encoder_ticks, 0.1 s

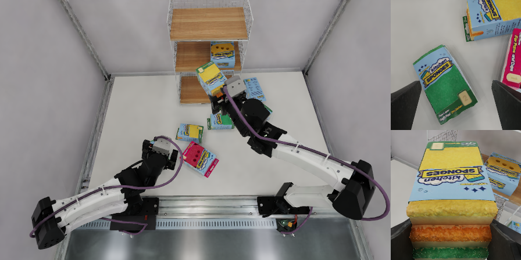R joints 48 69 55 17 21 -12, 322 -45 355, 89 46 5, 45 -88 15, 67. L joints -58 36 17 -11 -41 -9, 207 181 120, 90 -18 -39, -27 -94 -19, 85. Camera -158 15 939, 49 3 -87, 0 -100 -4
2600,2831,2679,2246,2290,1914,67,1392,2458,2238,1918,1578,1940,85

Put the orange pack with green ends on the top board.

2584,2863,2761,2184,2356,1943,27,1357,2497,2223,1952,1457,1842,86
